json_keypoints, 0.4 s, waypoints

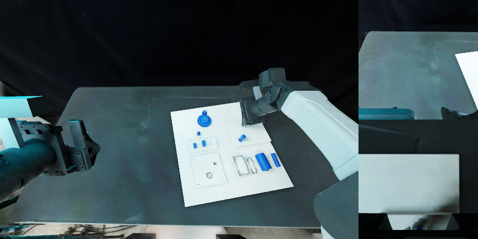R 513 -253 37, 35 6 -93, 17 -99 0, 28. L 338 258 233, 75 2 -67, 2 -100 -1, 74. Camera 232 14 552, 51 3 -86, 1 -100 -2
{"right": {"points": [470.3, -259.5, 149.4, 508.9, -229.3, 37.3, 516.8, -276.3, 37.5]}, "left": {"points": [248.3, 255.4, 312.5, 338.9, 210.9, 232.3, 336.8, 304.9, 233.0]}}

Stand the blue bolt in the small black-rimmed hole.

{"right": {"points": [471.3, -259.6, 151.2, 511.1, -229.6, 39.5, 518.9, -276.4, 39.8]}, "left": {"points": [248.4, 255.2, 312.6, 338.9, 210.7, 232.3, 336.7, 304.7, 232.8]}}
